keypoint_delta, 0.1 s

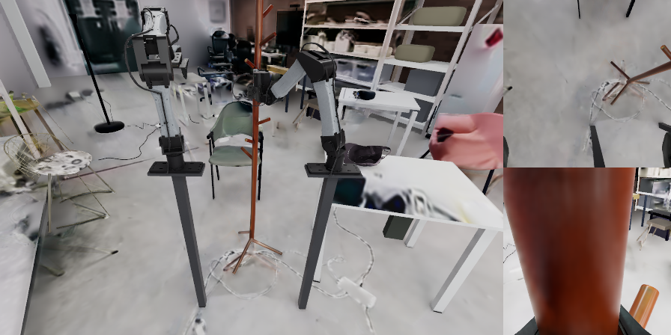R 25 302 1242, -10 7 99, 99 4 10, 33. L -334 210 1079, 1 89 46, 100 1 -3, 98. Camera 1518, 0 53 85, 100 -1 0

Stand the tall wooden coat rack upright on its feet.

R495519487544510504478505496 L500500500
